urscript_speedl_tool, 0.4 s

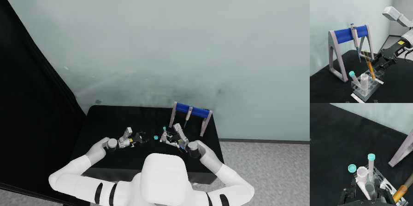R 130 1048 532, -48 57 67, 83 4 55, 38. L -55 1040 518, 87 28 41, 43 0 -90, 50. Camera 1215, 1 78 63, 100 -1 0

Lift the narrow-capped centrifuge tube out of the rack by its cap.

speedl(in_tool([0.044, 0.016, 0.032, -0.19, -0.28, 0.01]), a=5) # right
rq_move(121) # right
speedl(in_tool([0.043, 0.013, -0.048, -0.01, 0.02, 0.01]), a=5) # left
rq_move(69) # left
